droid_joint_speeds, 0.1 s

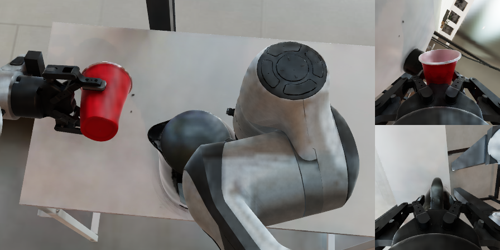R joints 7 -20 18 -154 8 135 72, 362 -88 212, 1 0 -100, -99 15 -1, 70. L joints 6 42 18 -120 -74 70 2, 453 173 138, -4 -100 6, 47 3 88, 77. Camera 133 -3 1019, 32 3 -95, 8 -100 0

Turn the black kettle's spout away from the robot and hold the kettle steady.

[0.00, 0.00, -0.01, 0.00, 0.00, 0.00, -0.01, 0.18, 0.11, 0.13, 0.12, 0.01, 0.03, -0.23, -1.52, 0.09]
